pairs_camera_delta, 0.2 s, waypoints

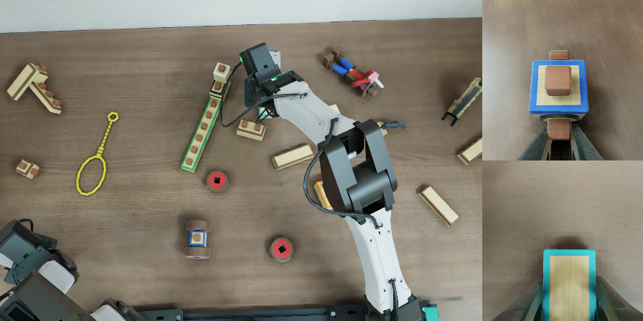R 60 -169 1002, 0 -17 98, 100 -1 0, 30. L -474 206 862, -70 9 71, 24 -91 35, 12. Camera 896, 0 -35 -94

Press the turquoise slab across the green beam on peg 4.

R: position x=-2 y=-14 z=-37 rotation rx=+0.4 ry=-0.7 rz=-0.6 grip=-30 | L: position x=+0 y=+0 z=+0 rotation rx=+0.0 ry=+0.0 rz=+0.0 grip=-12
